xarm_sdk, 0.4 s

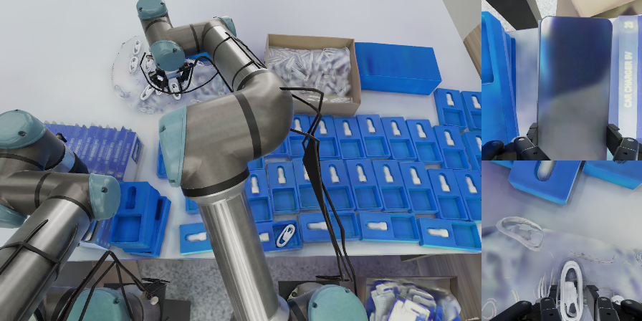R 705 174 45, 0 0 -100, -36 93 0, 37. L 302 342 108, 0 0 -100, 12 99 0, 77. Camera 24 -38 849, 44 -2 -90, -1 -100 1
right.set_servo_cartesian([705.3, 173.9, 44.8, 179.8, 0.0, -158.9])
right.set_gripper_position(358)
left.set_servo_cartesian([301.7, 342.4, 108.3, -180.0, 0.1, 172.9])
left.set_gripper_position(743)

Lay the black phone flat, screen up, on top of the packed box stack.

right.set_servo_cartesian([704.3, 173.2, 41.8, 179.8, -0.1, -158.9])
right.set_gripper_position(354)
left.set_servo_cartesian([301.7, 342.4, 103.7, -180.0, 0.0, 172.8])
left.set_gripper_position(353)
